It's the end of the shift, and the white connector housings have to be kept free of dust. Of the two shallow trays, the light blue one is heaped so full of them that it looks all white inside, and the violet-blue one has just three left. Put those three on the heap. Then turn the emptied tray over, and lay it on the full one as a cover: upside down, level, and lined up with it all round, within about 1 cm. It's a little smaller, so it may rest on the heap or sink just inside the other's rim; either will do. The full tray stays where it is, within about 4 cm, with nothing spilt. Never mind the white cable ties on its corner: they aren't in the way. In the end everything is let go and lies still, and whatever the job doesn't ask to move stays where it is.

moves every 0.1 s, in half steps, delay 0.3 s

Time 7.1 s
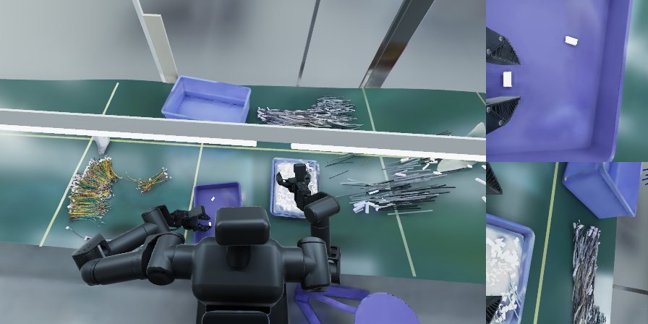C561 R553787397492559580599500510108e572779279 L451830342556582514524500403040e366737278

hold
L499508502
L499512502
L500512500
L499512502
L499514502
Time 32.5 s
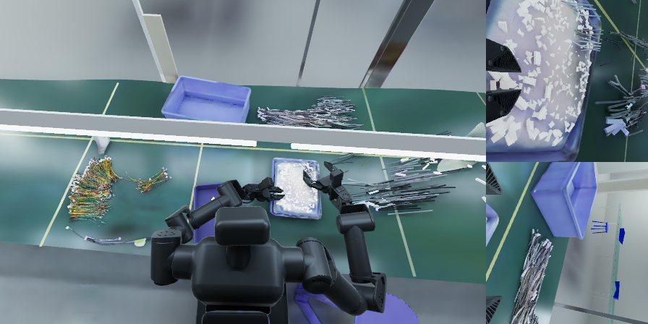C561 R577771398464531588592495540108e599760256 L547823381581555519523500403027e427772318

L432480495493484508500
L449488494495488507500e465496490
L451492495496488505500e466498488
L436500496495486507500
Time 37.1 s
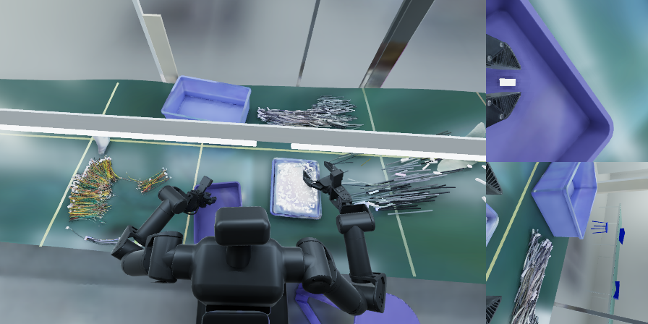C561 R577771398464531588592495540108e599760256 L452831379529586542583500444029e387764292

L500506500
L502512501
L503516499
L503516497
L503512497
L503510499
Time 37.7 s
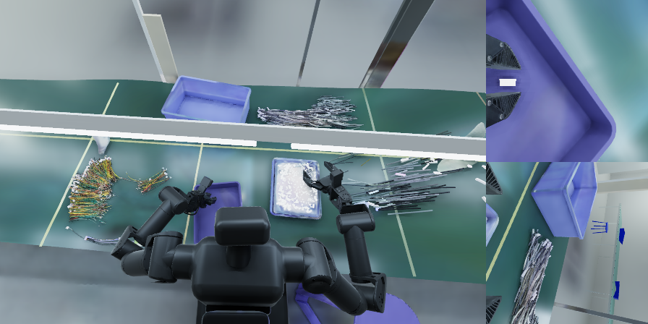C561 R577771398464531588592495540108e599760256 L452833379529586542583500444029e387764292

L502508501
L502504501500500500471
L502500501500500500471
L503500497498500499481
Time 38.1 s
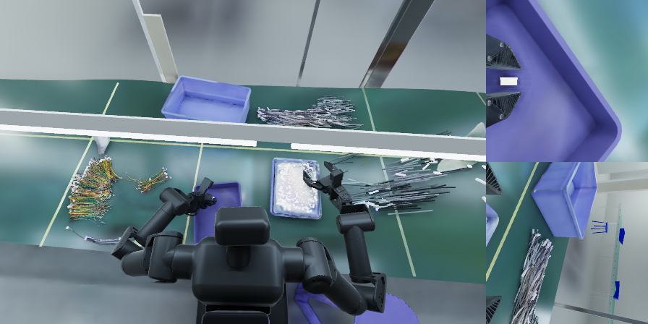C561 R577771398464531588592495540108e599760256 L452835379529586542583500444029e387765292

L500504494498500499492
L500504494498500499492
L500504494498500499492
L499504496
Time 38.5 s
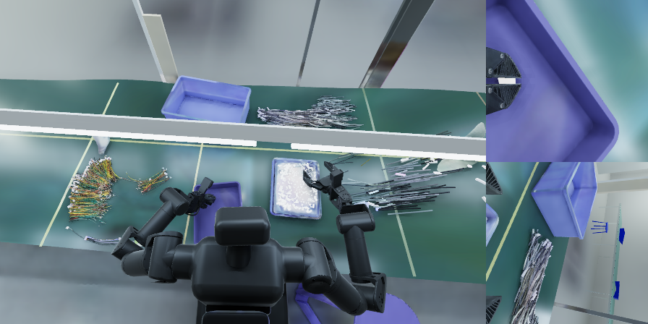C561 R577771398464531588592495540108e599760256 L453835379530585543583499444009e387765292

L499504496
L499504496
L499504496
L499504496
L499504496
L499504496
L499504496
L506494494500502500492
L515484495501504498492
L531460496504508495492
L542438502507510492492
L553428506512510491492
L560428505512512491492
L570444500510512489492
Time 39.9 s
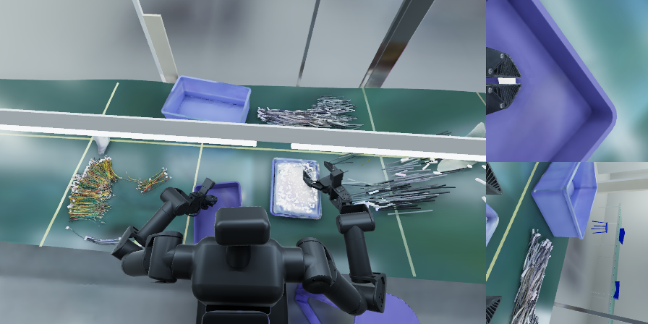C561 R577771398464531588592495540108e599760256 L458829376534584541580497440009e388765292

L571460504512510491492e508502520
L555476501508508495492e504498518
L557482501506510494492
L566488500507510492492
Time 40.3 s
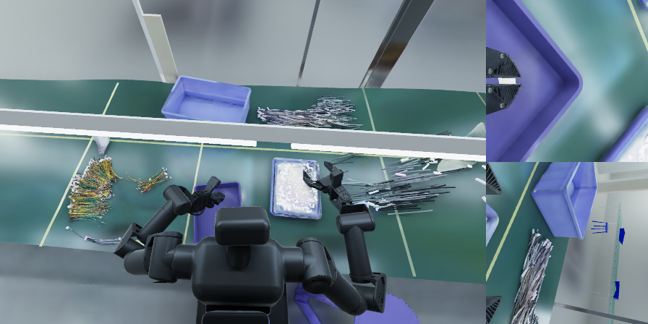C561 R577771398464531588592495540108e599760256 L471820376542580543575497434009e389766294

L565490498507508492492
L563492497507508492492
L570490500509508493492
L564492500506508494493
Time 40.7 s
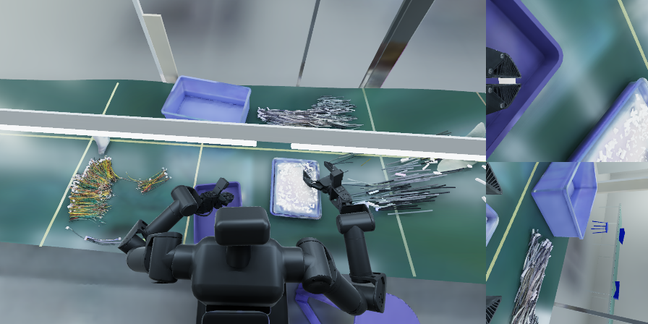C561 R577771398464531588592495540108e599760256 L482819374548577543570496429009e393767297

L565492498507508492493
L568490501509508493493
L563492495507508492493
L565490498507508492493
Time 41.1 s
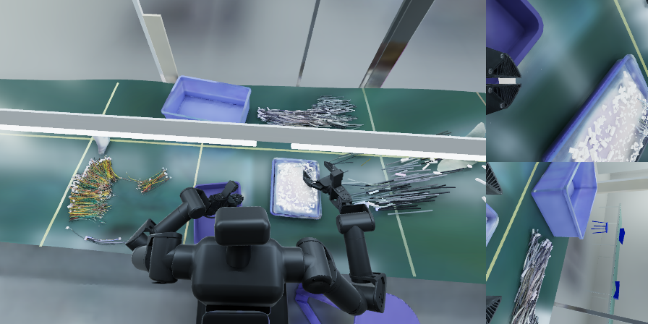C561 R577771398464531588592495540108e599760256 L495819373554573543566496425009e398770299

L569492497507510492493
L565490498507510492493
L561492501506508494493
L570490500507508492493
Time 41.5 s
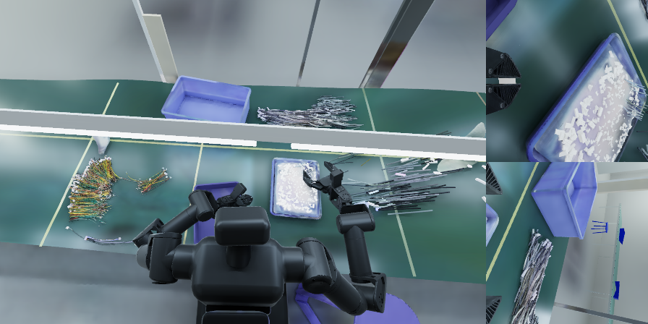C561 R577771398464531588592495540108e599760256 L509819371560568542560496420009e403772301

L565488498507508492493
L561492496506508494493
L568490499507510492493
L565490498507508492493
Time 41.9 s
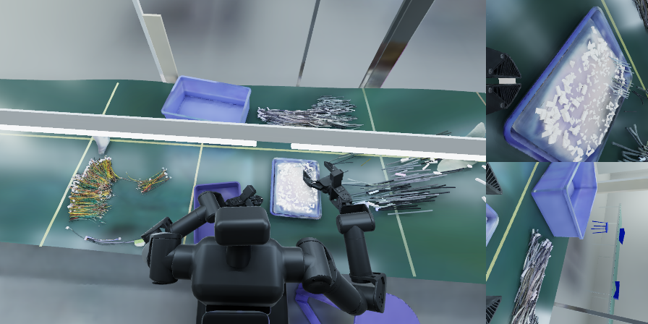C561 R577771398464531588592495540108e599760256 L521819369565564541555496417009e409774304

L562492499506508494493e538510507
L569492497507510492493
L562488499507508492493
L560498498506506494493
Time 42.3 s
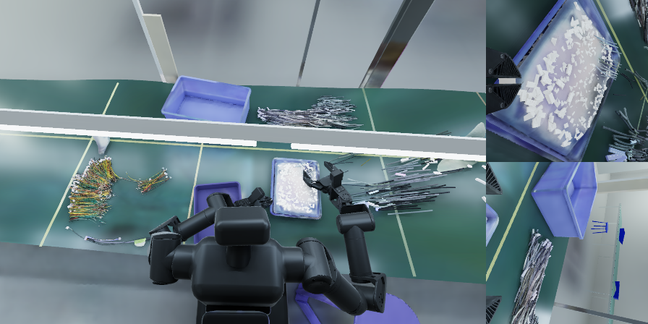C561 R577771398464531588592495540108e599760256 L534819368570560538550497413009e416776306

L564500500506506494493
L559502496504506495493
L544504501504504495493
L535504502
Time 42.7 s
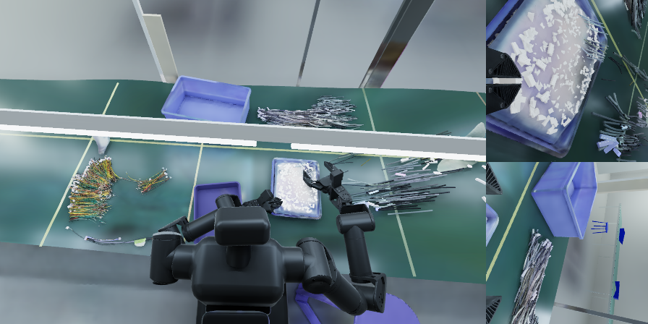C561 R577771398464531588592495540108e599760256 L547819366575556536545498411008e424777308

L529506502
L526500505e513494517
L519500507e508492520
L512496507
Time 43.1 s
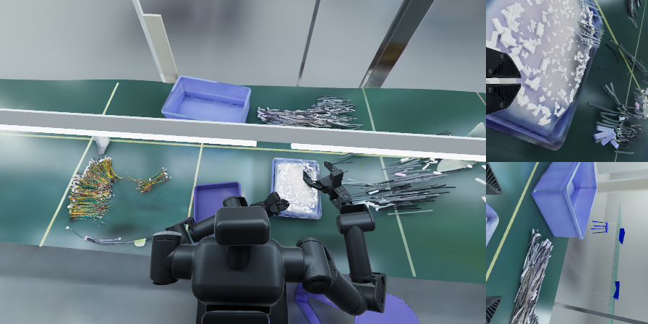C561 R577771398464531588592495540108e599760256 L555822365576554535543498410008e429777309

L514496503
L515498505
L514500507
L512498507
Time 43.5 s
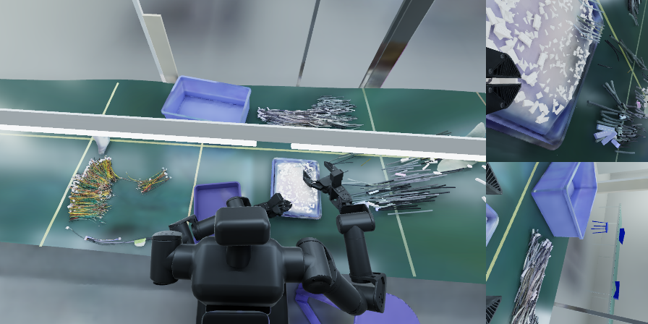C561 R577771398464531588592495540108e599760256 L557824365576554535543498410008e432777311

L509494505503500497514e502494513
L504492506503500499514e497494514
L500494506504500499512
L502490507503500499505
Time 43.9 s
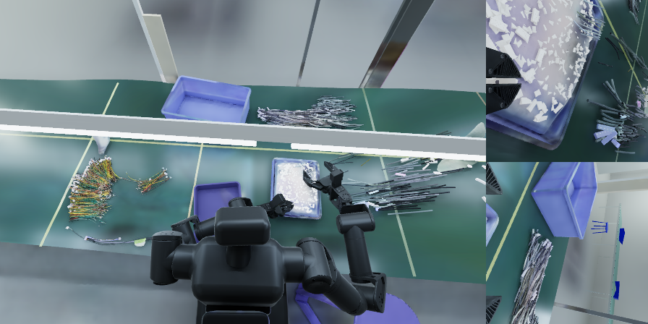C561 R577771398464531588592495540108e599760256 L560825364577553535543498410010e433777311

L502492505
L502490507
L502492505
L503494503
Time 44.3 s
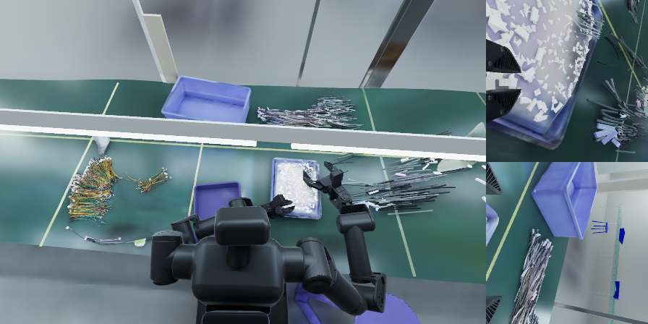C561 R577771398464531588592495540108e599760256 L559825365576554536543499410021e433776312

L502496501
hold
hold
hold
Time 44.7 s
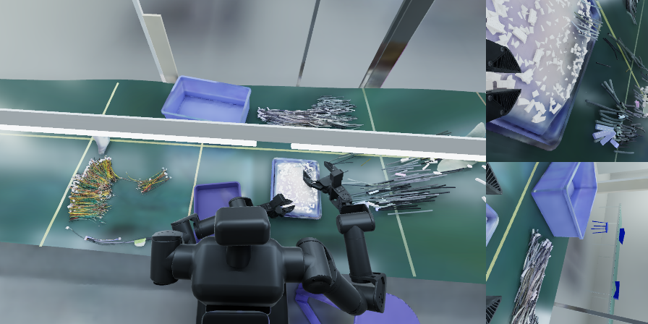C561 R577771398464531588592495540108e599760256 L560824365577553536543499410022e433776312

hold
L492494499503504503514
L485488499504508506514
L467480499509514512515
L453474496511518517508
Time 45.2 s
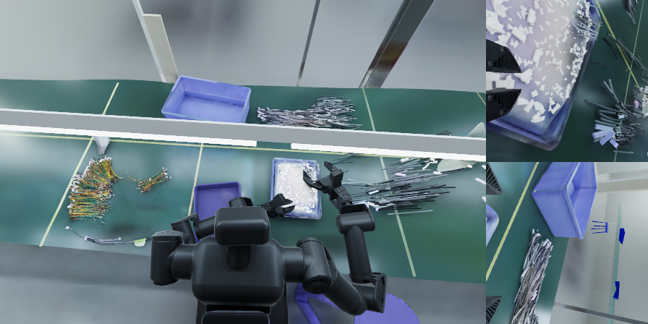C561 R577771398464531588592495540108e599760256 L559823365577553536542500409025e432775313

L440474495514522520500
L436476494514524520500
L458488498510516512500
L456494499510516512500
